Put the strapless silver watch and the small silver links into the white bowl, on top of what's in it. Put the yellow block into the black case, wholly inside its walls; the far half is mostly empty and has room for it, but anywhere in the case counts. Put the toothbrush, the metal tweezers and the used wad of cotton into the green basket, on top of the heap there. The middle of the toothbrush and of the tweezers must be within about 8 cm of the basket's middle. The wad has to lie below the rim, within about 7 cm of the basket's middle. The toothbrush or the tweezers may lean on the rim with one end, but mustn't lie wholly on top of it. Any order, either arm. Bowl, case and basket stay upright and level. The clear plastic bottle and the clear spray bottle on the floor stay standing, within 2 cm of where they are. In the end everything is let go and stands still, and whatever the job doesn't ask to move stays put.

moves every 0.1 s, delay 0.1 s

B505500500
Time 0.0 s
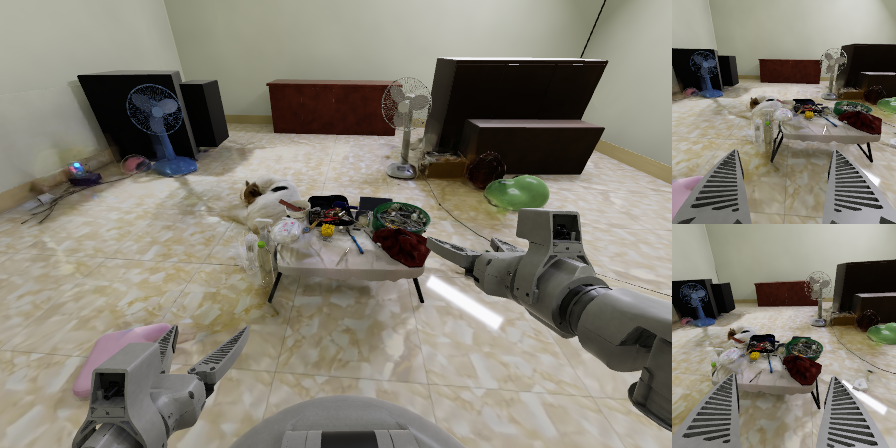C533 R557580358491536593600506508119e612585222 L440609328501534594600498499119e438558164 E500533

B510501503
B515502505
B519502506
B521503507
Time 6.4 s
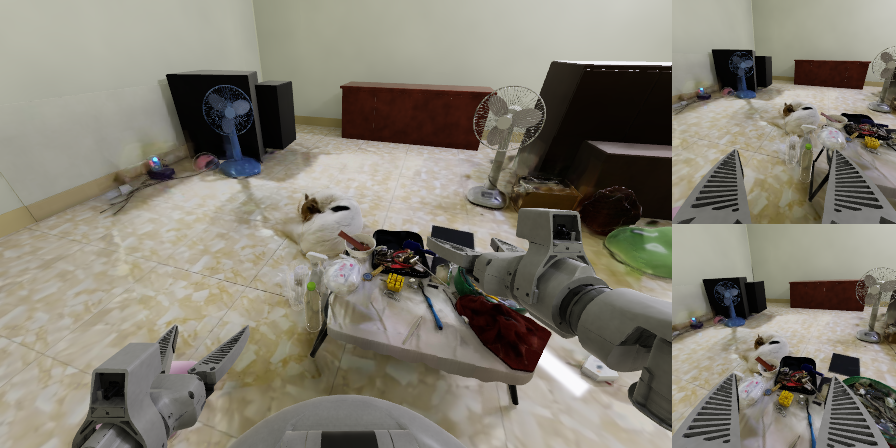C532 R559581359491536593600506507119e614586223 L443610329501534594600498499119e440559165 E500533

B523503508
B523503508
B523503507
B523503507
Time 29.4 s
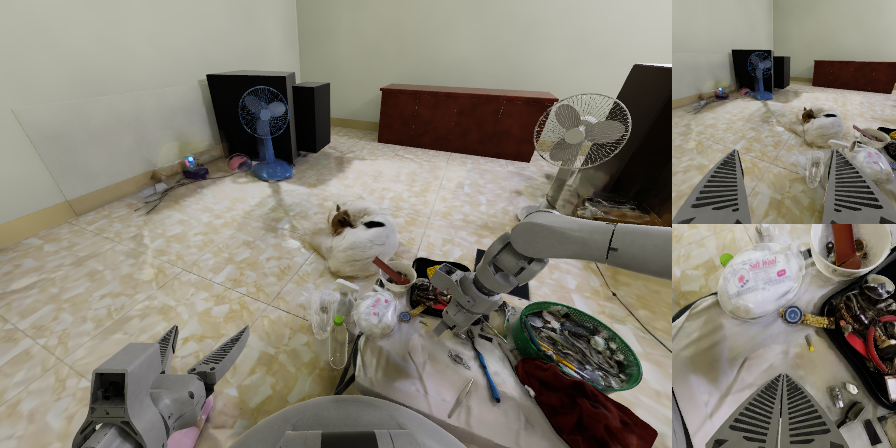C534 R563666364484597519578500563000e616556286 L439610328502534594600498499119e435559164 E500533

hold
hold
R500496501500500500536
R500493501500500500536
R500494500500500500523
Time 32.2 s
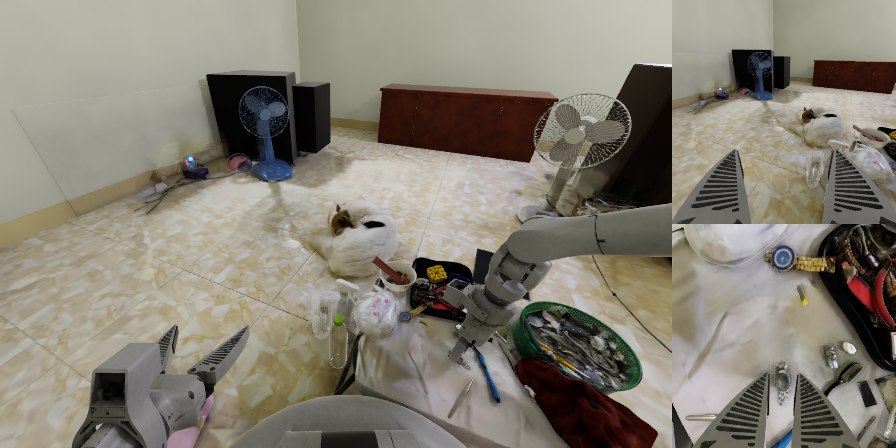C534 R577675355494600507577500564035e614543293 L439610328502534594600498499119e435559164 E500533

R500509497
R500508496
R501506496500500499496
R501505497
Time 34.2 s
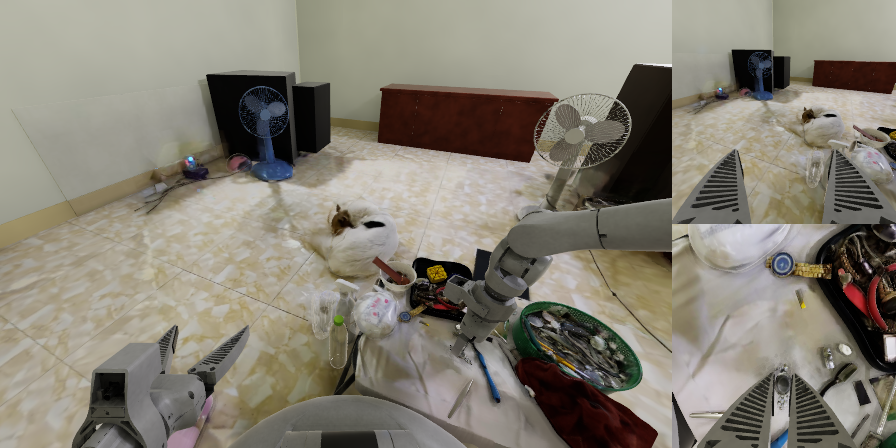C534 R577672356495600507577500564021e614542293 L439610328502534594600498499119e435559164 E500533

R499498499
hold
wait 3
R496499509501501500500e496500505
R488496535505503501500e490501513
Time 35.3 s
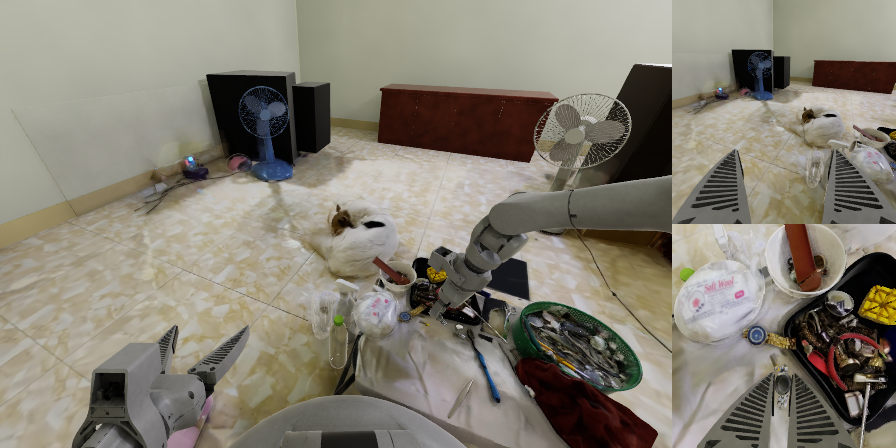C534 R566664386490596524583494556021e606542302 L439610328502534594600498499119e435559164 E500533

R455471592517510508500e466510524
R463475571513509507500e470509519
R476485542508506504500e480507511
R490497516503502502500e492504504
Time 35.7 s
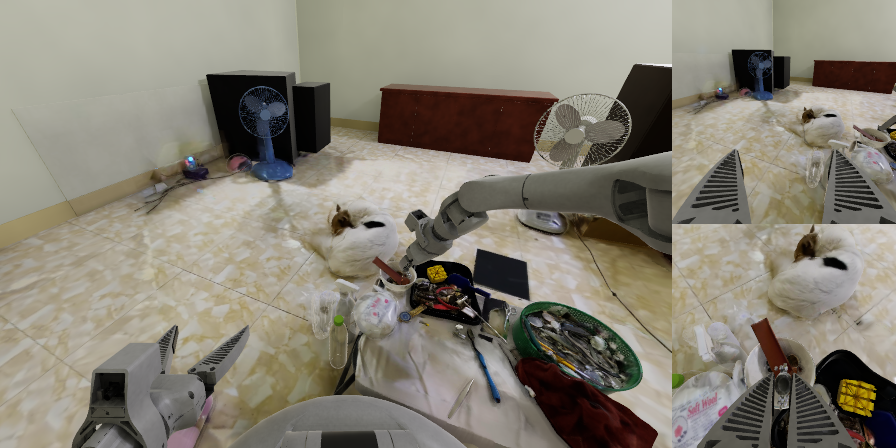C534 R550652419485588546590493543021e595545310 L439610328502534594600498499119e435559164 E500533

R497503502
R500504499
R500504498
R500504498
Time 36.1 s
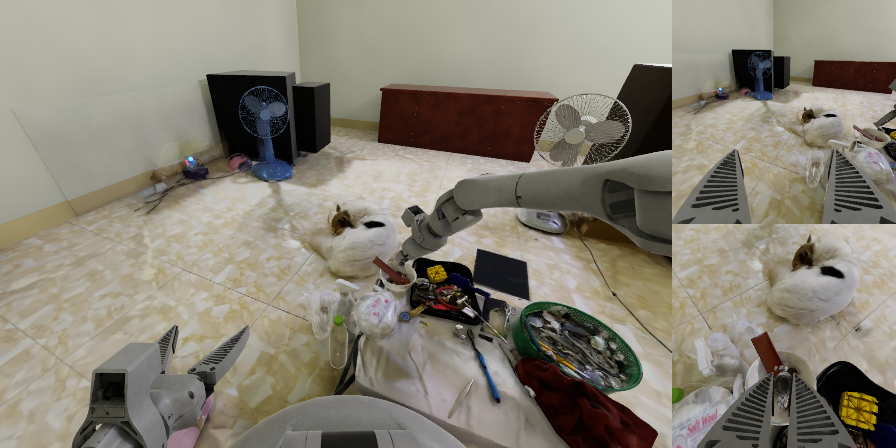C534 R549651422484586548590493542021e593545311 L439610328502534594600498499119e435559164 E500533

R501504498
R501504499
R501504499
R501504498
R501505498
R501504498
R501504498
R501505498
R501505498
R501510498
R501516498
R501520497
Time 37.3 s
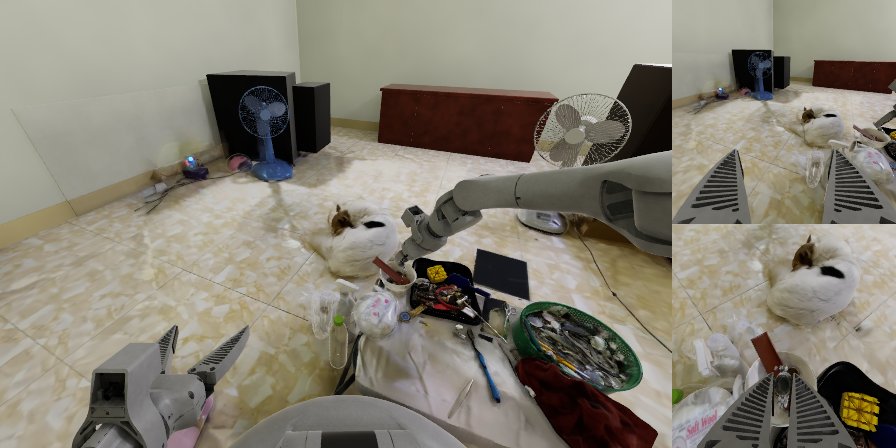C534 R548652422484586548591494542021e592546311 L439610328502534594600498499119e435559164 E500533

R501521497
R501521498
R501516498
R501516498
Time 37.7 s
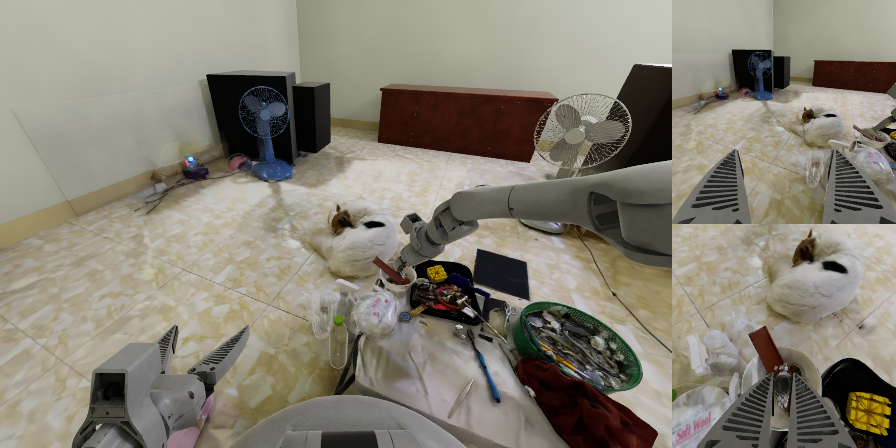C534 R548658422484586548591494542021e591549311 L439610328502534594600498499119e435559164 E500533

R501518498
R502520497
R501520497
R501517498
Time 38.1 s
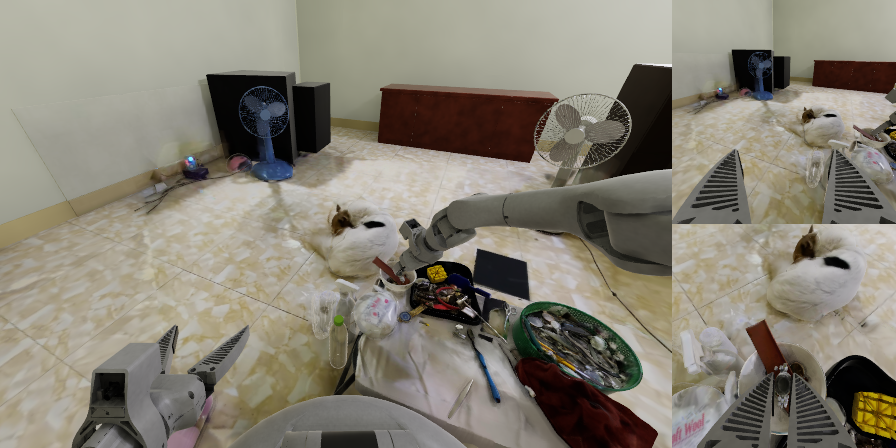C534 R548663422484586548591494542021e589552311 L439610328502534594600498499119e435559164 E500533

R501514497
R502509497500500499514
R502506498500500499513
R501505498500500499508
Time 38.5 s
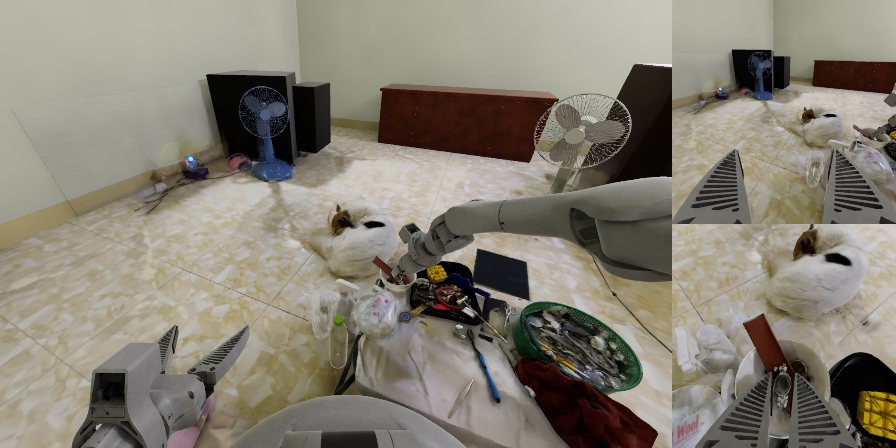C534 R548665422484586548591494542029e588554311 L439610328502534594600498499119e435559164 E500533

R501505498
R501504498
R501504498
R502498497
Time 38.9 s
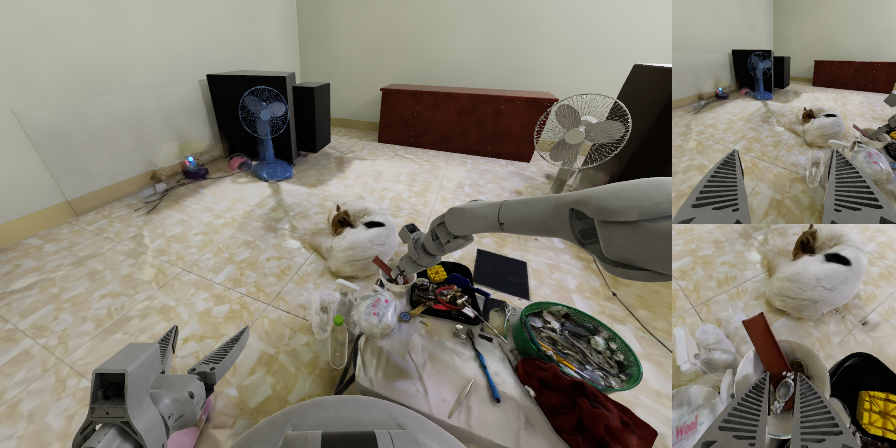C534 R548666422485586548591493542032e588554311 L439610328502534594600498499119e435559164 E500533

R502492497
R503487498499499499500
R503485499
R502488499
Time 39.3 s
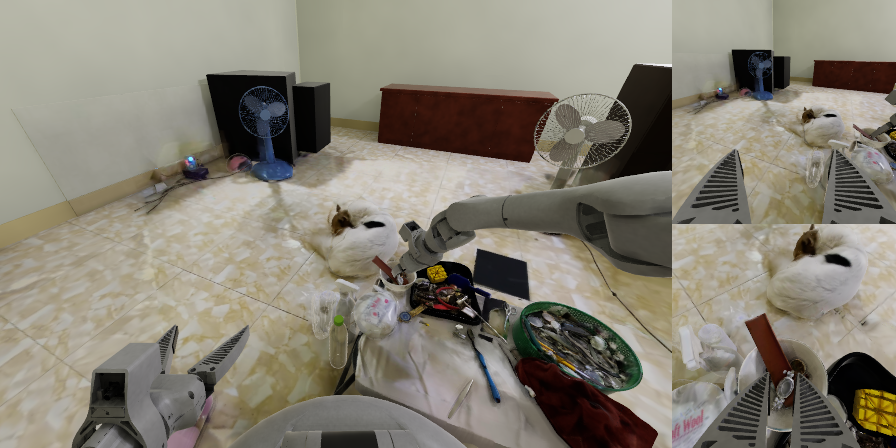C534 R549662421485587547590493542032e590552311 L439610328502534594600498499119e435559164 E500533

R504489497499499500495
R505488495499499499495
R506486495499499499500
R506487495498498499500
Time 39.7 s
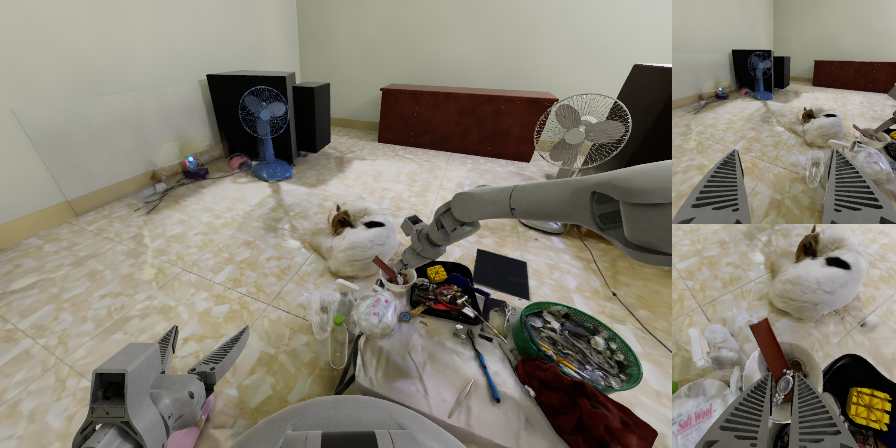C534 R549657420484587546590493544027e592548311 L439610328502534594600498499119e435559164 E500533

R506487495
R506486495499498498500
R505492497
R504498500
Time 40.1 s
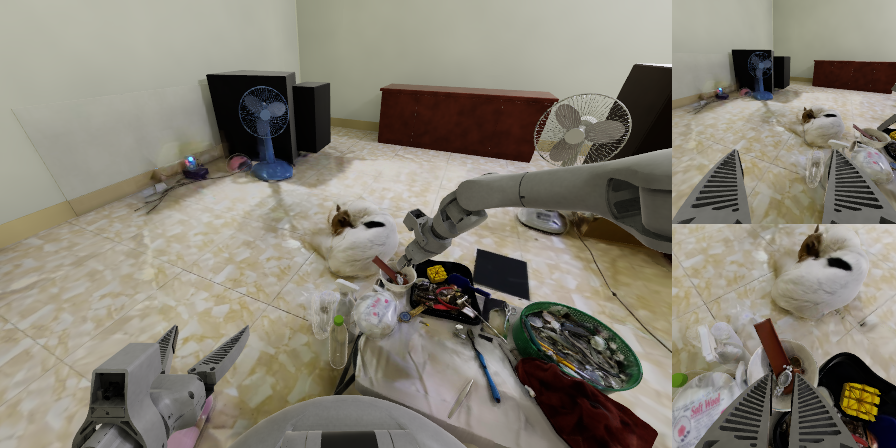C534 R550652418484588544589494546027e594544311 L439610328502534594600498499119e435559164 E500533

R503502499
R503502499
R503502499
R503502500
R503502500
R503502499
R503502499
R502502499
R502501500
R503501500
R503502500
R510506493499498498500e504499498
R530518472495493495500e515496491
R551531445490488493500e527493482
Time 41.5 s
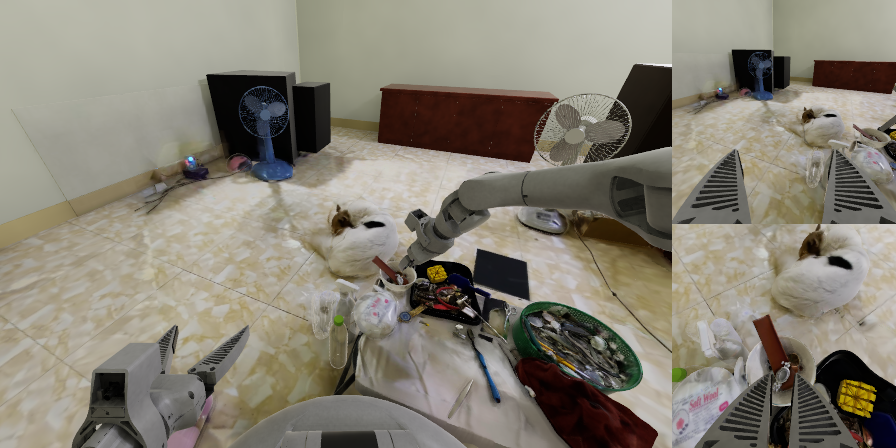C534 R553654415484590542587492549027e596543310 L439610328502534594600498499119e435559164 E500533

R565538420485486492500e535491474
R565537407483486494500e536491470
R554529411484489496500e530493472
R534517439489493498500e520495480
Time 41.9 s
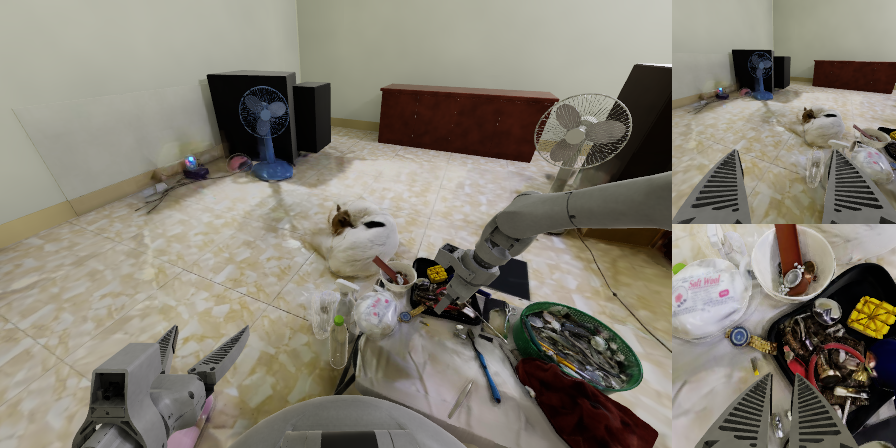C534 R577669383488597519575497566027e607541302 L439610328502534594600498499119e435559164 E500533

R514506475496497499500e508498491
R504501495
hold
R503501500
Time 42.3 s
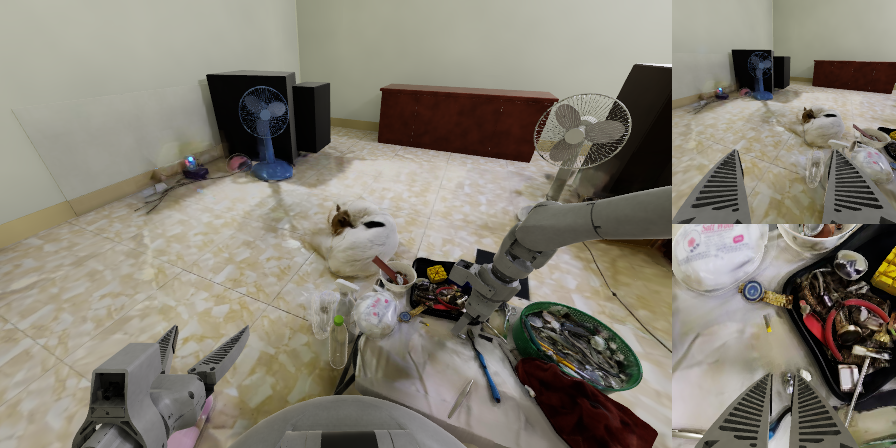C534 R582671372488598512572500570027e612540297 L439610328502534594600498499119e435559164 E500533

R503501500
R503501500
R503501500
R503501500
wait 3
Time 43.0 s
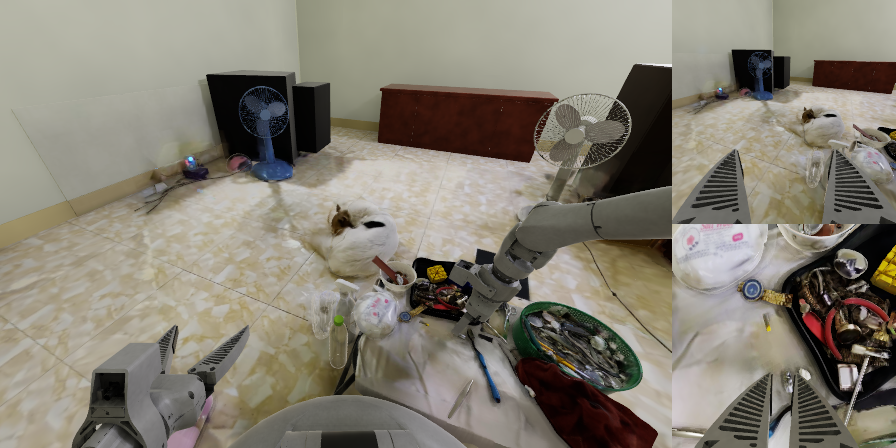C534 R583671372488599512572500570027e611540297 L439610328502534594600498499119e435559164 E500533

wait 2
R499506500500504500500
R498512500500508500500
R496515497499508501500
R497514495499504501500
R498511496
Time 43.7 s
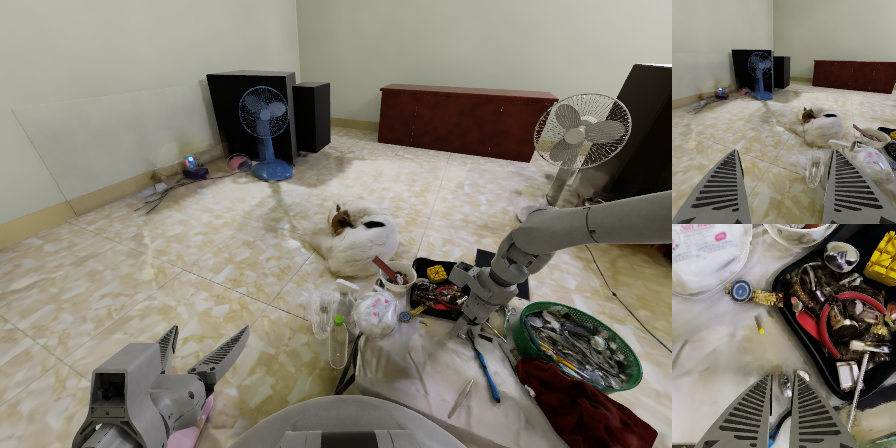C534 R583675373489598514577499564027e611542298 L439610328502534594600498499119e435559164 E500533

R497508498
R496505499
R496504499499500500495
R496503499499500500495
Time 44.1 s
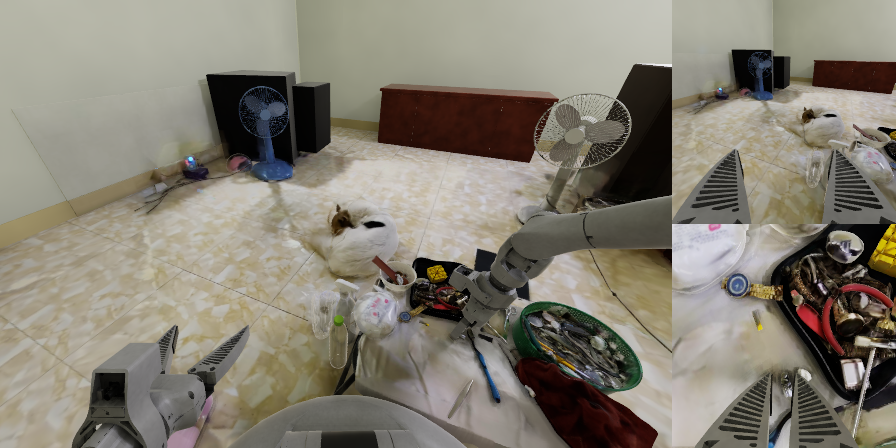C534 R584677372490599514577499563026e610543298 L439610328502534594600498499119e435559164 E500533

R496502499500501501495
R497502498500501501495
R497502497499500501495
R496501498499500501495
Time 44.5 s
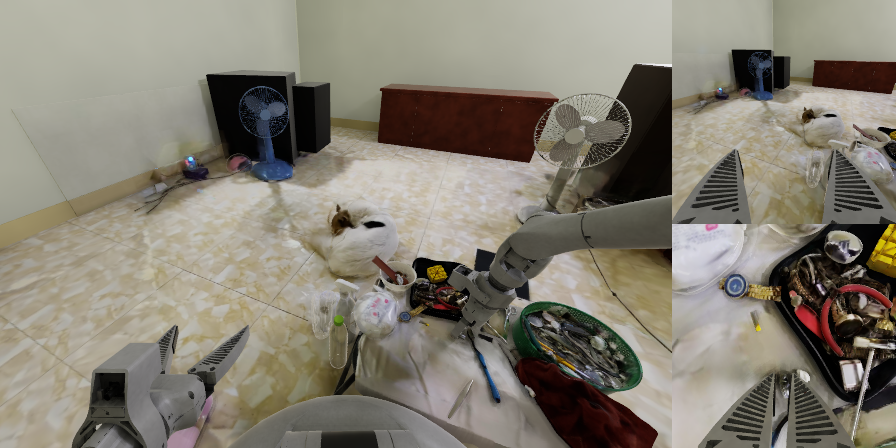C534 R584677373490599514578499563018e610544298 L439610328502534594600498499119e435559164 E500533

R497501498500500500495
R497502498500500500495
R497501498500500501495
R497501498499500501495
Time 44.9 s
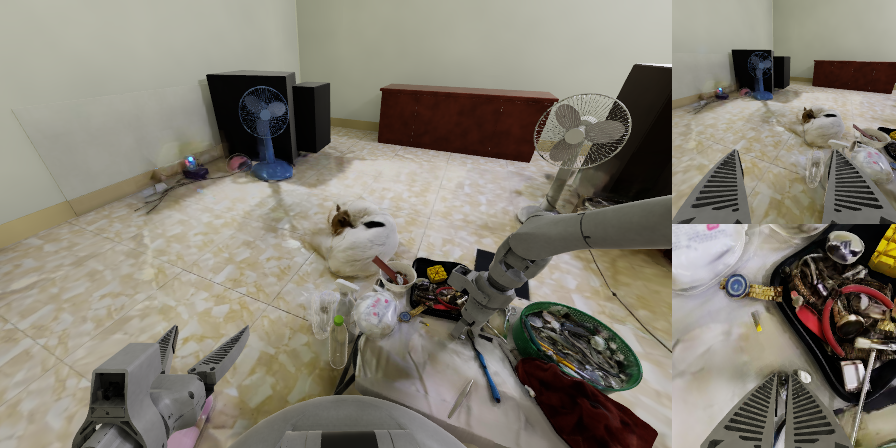C534 R583677373490599514578499563012e610544298 L439610328502534594600498499119e435559164 E500533

R497501498499500501495
R497495500500501501509
R497490500
R496485501
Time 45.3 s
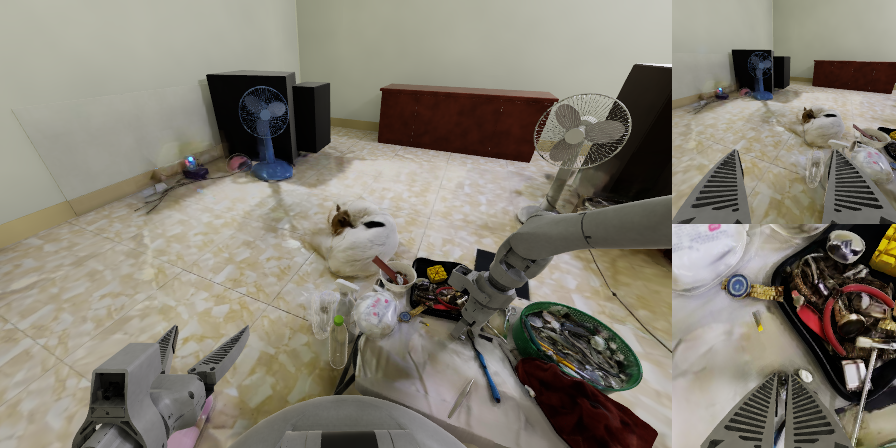C534 R583677372489599513578500563011e610543298 L439610328502534594600498499119e435559164 E500533

R496489502
R495489503501502501500
R494487504502503501500
R494485506502503501500
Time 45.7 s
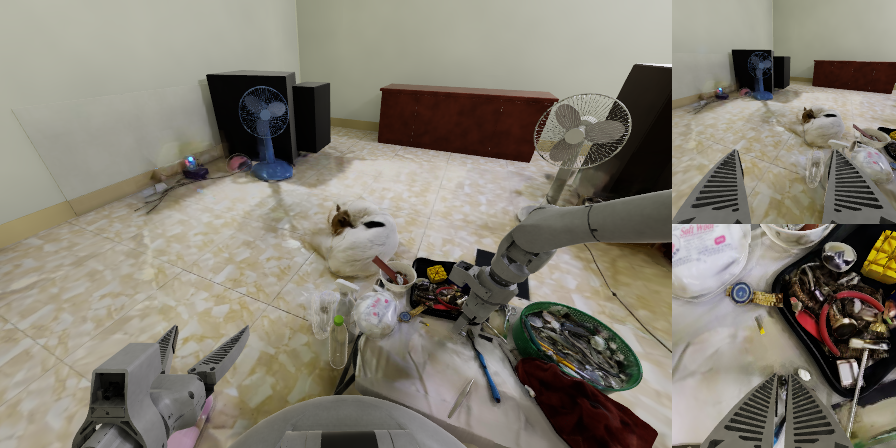C534 R582673373489598514579499561012e611541297 L439610328502534594600498499119e435559164 E500533

R494484506502503501500
R495490503
R496495501
R497499500
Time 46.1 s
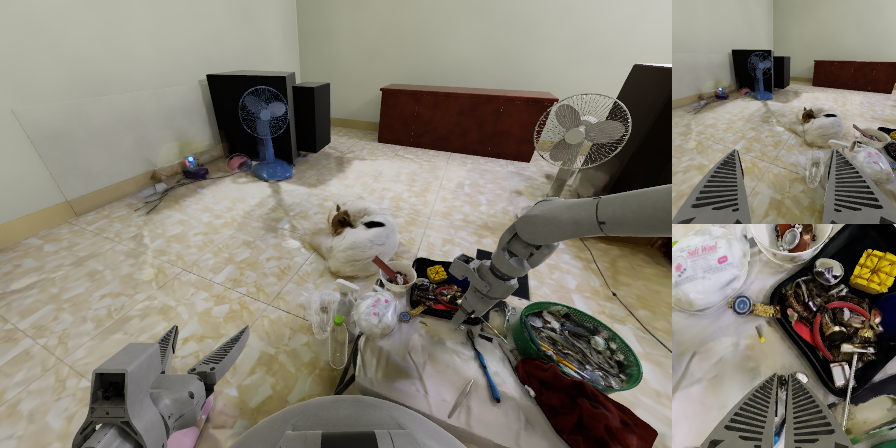C534 R581668375490598517581498559012e613539296 L439610328502534594600498499119e435559164 E500533

R497499500
R497499500
R497499500
R497499500
R497499500
R498499500
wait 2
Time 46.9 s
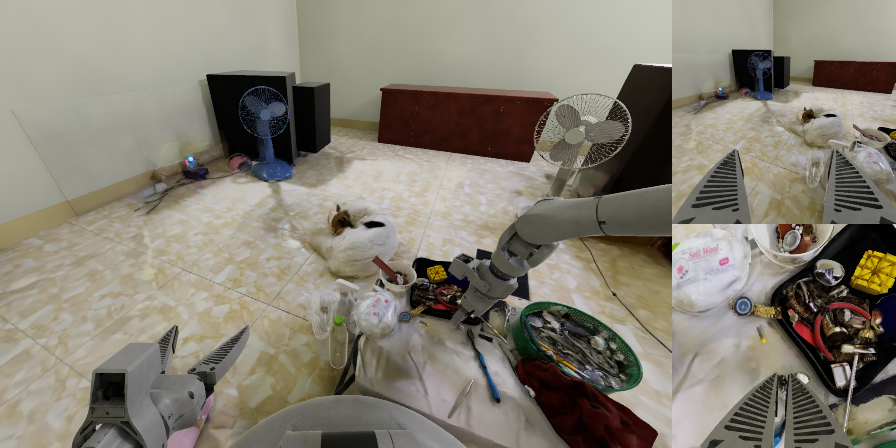C534 R581668375489598517581499559012e612539296 L439610328502534594600498499119e435559164 E500533

hold
R496498508501501501500e498501502
R485494528506504501500e493503508
R472489552510508502500e485506515
R458484566513511503500e478511521
R451481572514514504500e473514523
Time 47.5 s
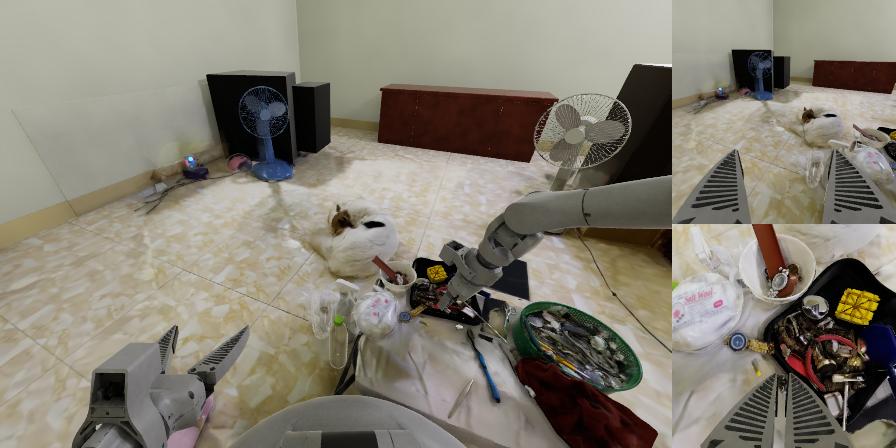C534 R572662390488595528586495551012e608541300 L439610328502534594600498499119e435559164 E500533

R448482565512517506500e470516523
R451484554509518506500e469517521
R458488539506517506500e471516517
R467495524503514505500e477514511
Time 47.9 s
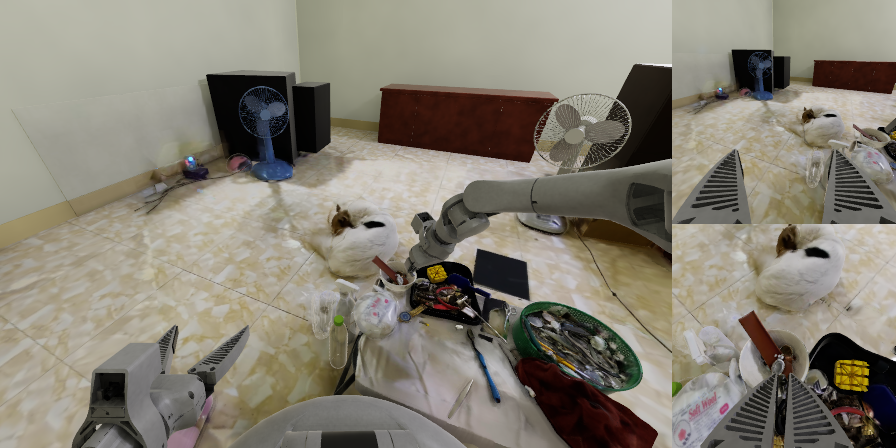C534 R553652416490588546596497528012e597545309 L439610328502534594600498499119e435559164 E500533

R480500512501508503500e485510506
R491504503500503501500e494505502
R498505499
R500504499
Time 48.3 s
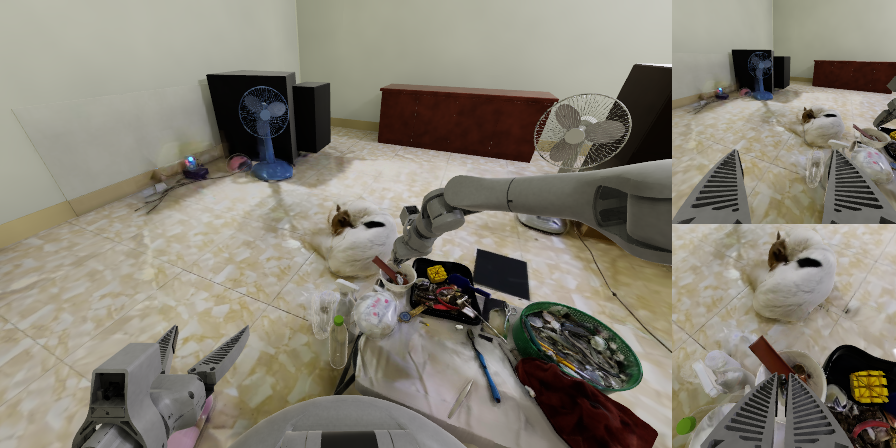C534 R545650421491587549598500518012e591548311 L439610328502534594600498499119e435559164 E500533

R502504498
R502504498
R501503499
R501503499
R501503498
R501503498
R501503499
R501503499
R501503498
R501503498
R500503498
R501503499
R501509499
R501515498
R500519498
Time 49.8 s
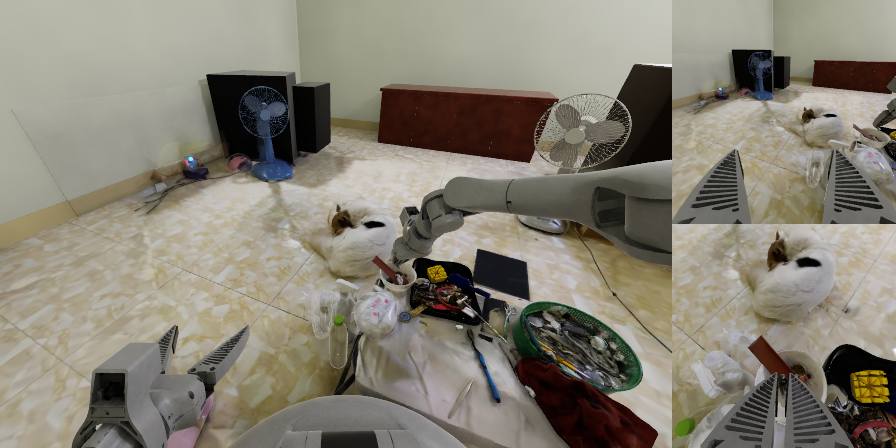C534 R545652421491587549599500517012e591549311 L439610328502534594600498499119e435559164 E500533

R500519499
R501517499
R501517498
R501518499
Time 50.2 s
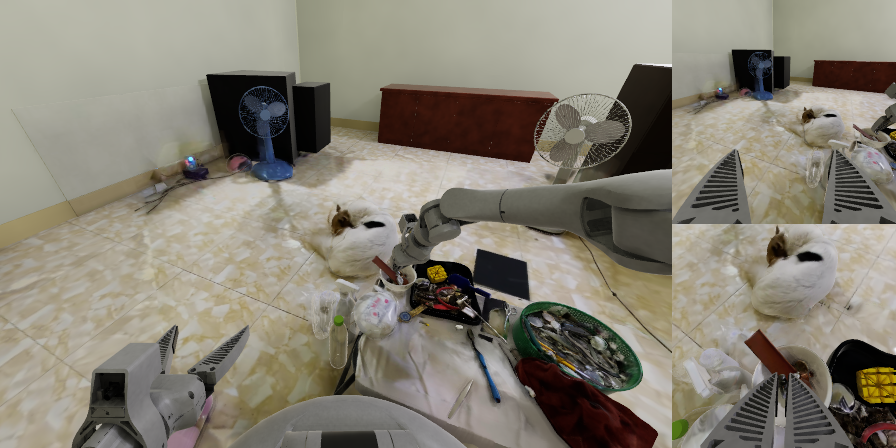C534 R545658421491587549599500517012e589552311 L439610328502534594600498499119e435559164 E500533

R500519499
R501516498
R501513498
R501510499
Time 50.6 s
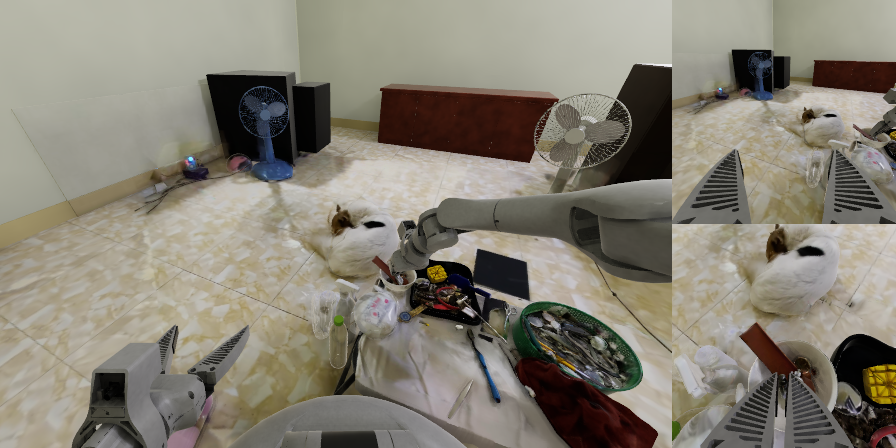C534 R545663421491587549599500517012e588555311 L439610328502534594600498499119e435559164 E500533

R500507499500500500514
R500504499500500500513
R501503499500500499508
R501503499
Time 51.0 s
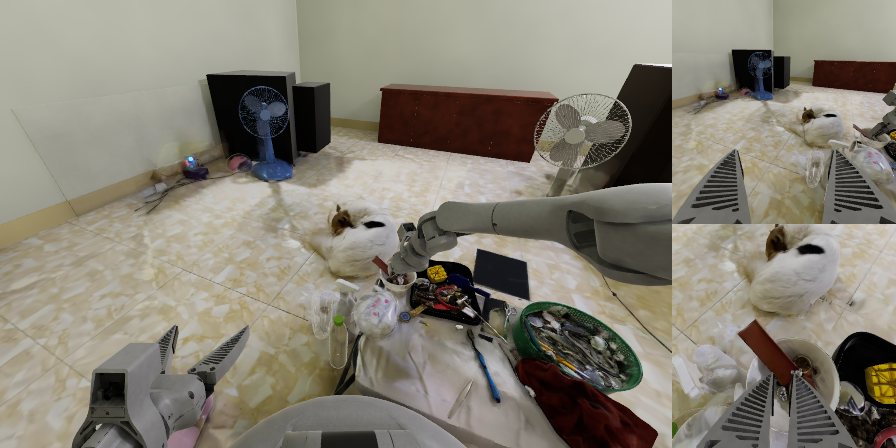C534 R545665421491587549599500517022e587556311 L439610328502534594600498499119e435559164 E500533

R501503499
R501502499
R502496498
R502490498
R502485499
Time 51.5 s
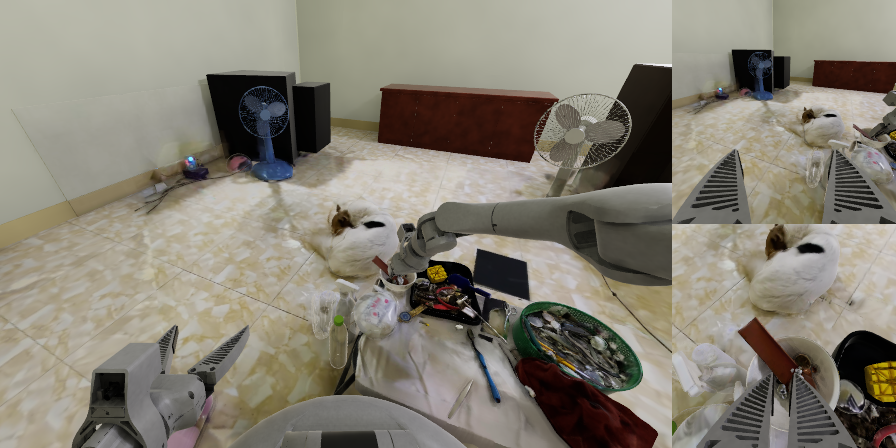C534 R546664420492587549599500517023e587556311 L439610328502534594600498499119e435559164 E500533

R501484500499500501500
R502483499499501501506
R502482498498501500506
R503483497498502500500
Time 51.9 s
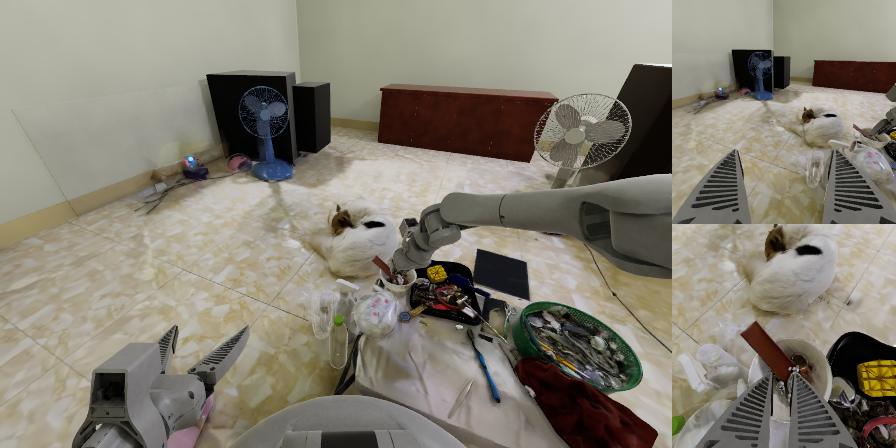C534 R547660419492588547599500516026e590553311 L439610328502534594600498499119e435559164 E500533

R503482498
R503483497498501500500
R502488499
R500493502
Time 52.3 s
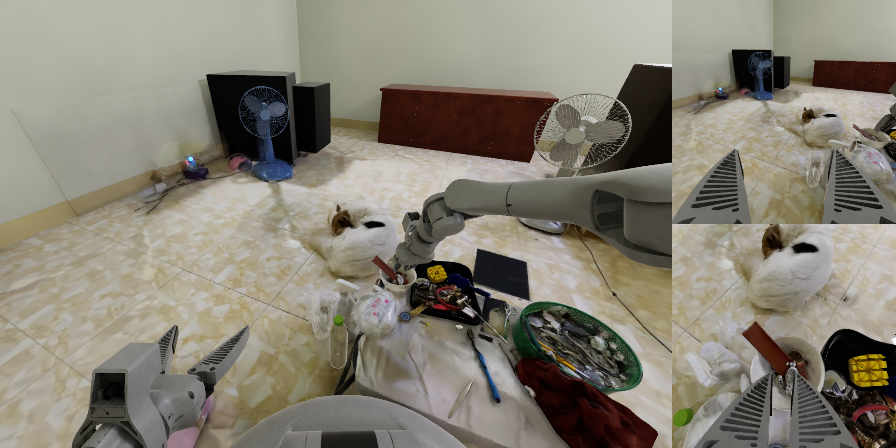C534 R548655417493589545599500514027e591550311 L439610328502534594600498499119e435559164 E500533

R499496501
R499497501
R499497502
R499497502
R499497501
R498497501
R498497501
R499497502
R499497502
R499497501
R498497501
R498497502
R499497502
R499497501
R499497501
R498497501
R504499498e504499498
R520504487498502499500e514498492
R542511472496504498500e526497484
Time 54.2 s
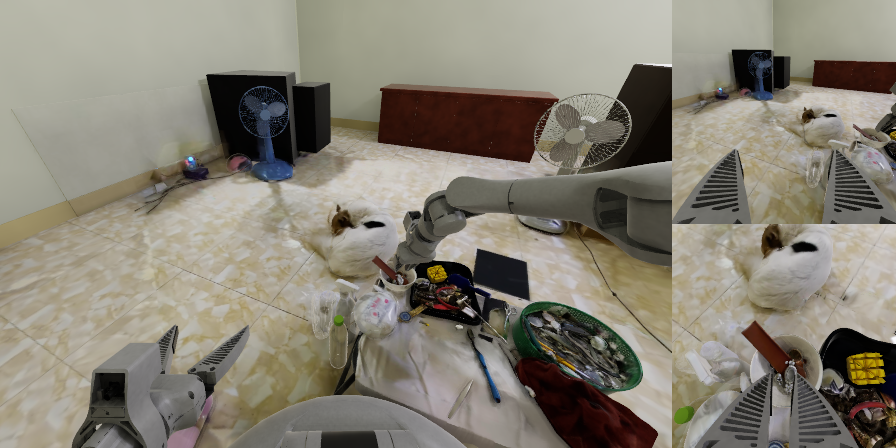C534 R549654416494590544599500514027e593549310 L439610328502534594600498499119e435559164 E500533

R559519455493506497500e537497475
R568522440491507497500e543496466
R568522427490507498500e545496458
R562521418490508500500e545496451
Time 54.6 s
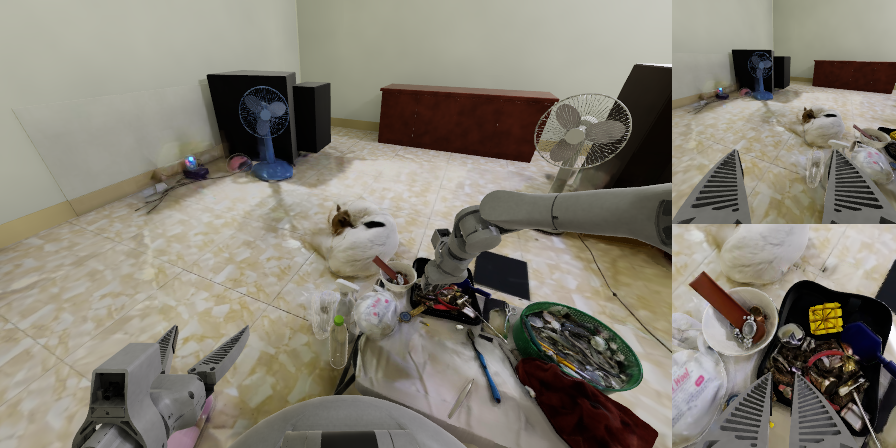C534 R572663396500594535600497507027e606548300 L439610328502534594600498499119e435559164 E500533

R551518415490508501500e539496448
R538514418491508502500e532496449
R525509428492507503500e524497454
R515505446494505503500e516498463
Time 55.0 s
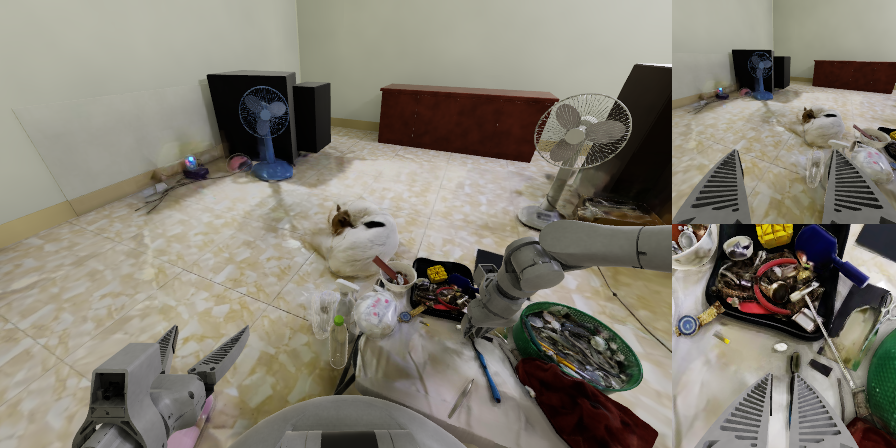C534 R590670363502598521600498497027e620547282 L439610328502534594600498499119e435559164 E500533

R508502467497503502500e509499476
R503500485e504499489
R501498497
R501498503
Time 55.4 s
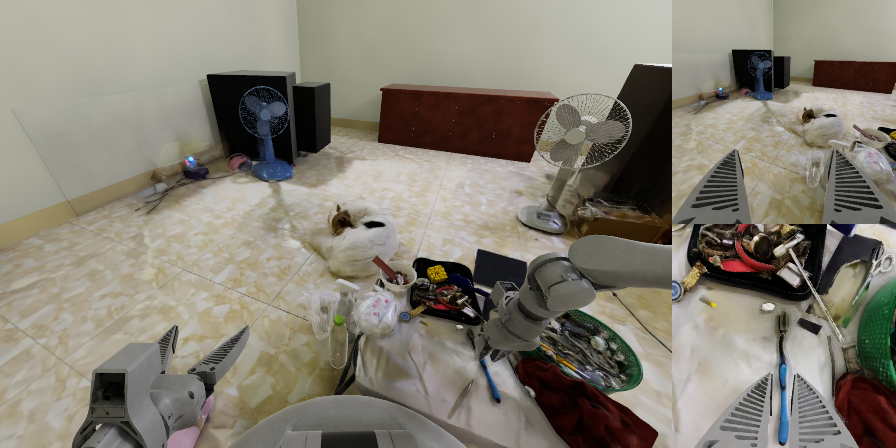C534 R593672351501599517600500493027e624546273 L439610328502534594600498499119e435559164 E500533

R501499502
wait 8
R499506500500499500500
R498512500500498500500
R498514498
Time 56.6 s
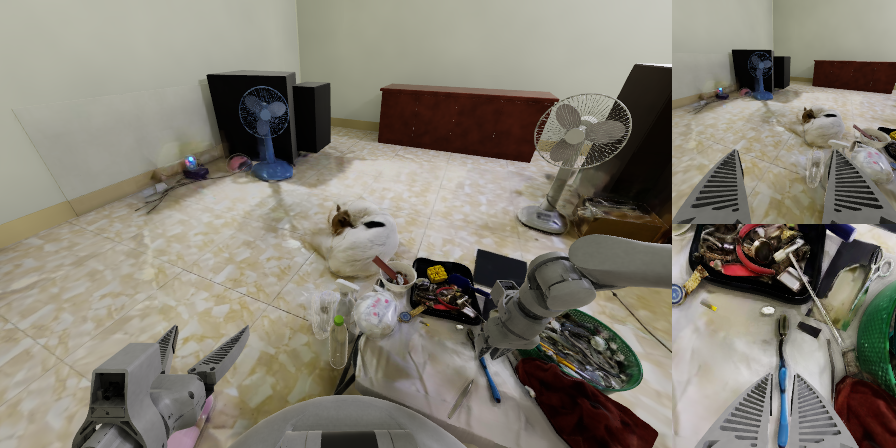C534 R593672352501598518600501494027e624546274 L439610328502534594600498499119e435559164 E500533

R499513496
R500511496
R500508496
R499506497
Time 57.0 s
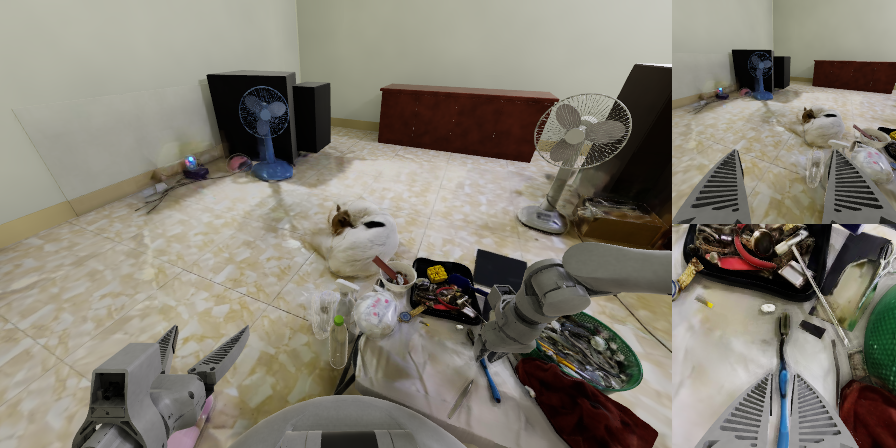C534 R593676352500598518600501495027e624548275 L439610328502534594600498499119e435559164 E500533

R499505497499499500496
R500505497
R500504496499499499495e499496503
R500503496499500499495e500496503
